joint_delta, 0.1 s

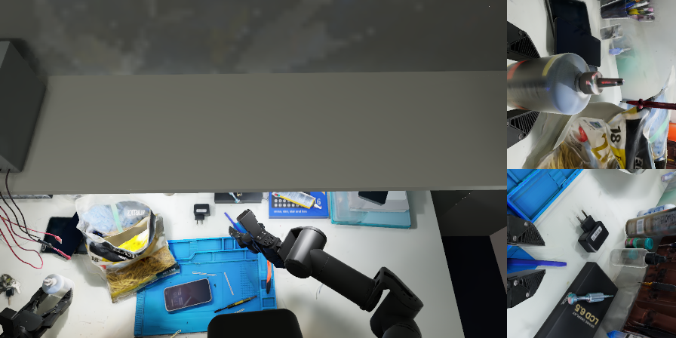R joints -35 -29 58 -104 -56 46 -21, 479 50 59, 53 50 -68, 69 -72 0, 31. L joints 40 48 24 -66 45 -22 -51, 278 592 63, 84 -31 -44, -35 -94 -1, 56. Camera 60 -8 1296, 45 0 -89, -1 -100 -1

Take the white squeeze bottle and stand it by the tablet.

R498523496524497503487500 L476502490525499501497483
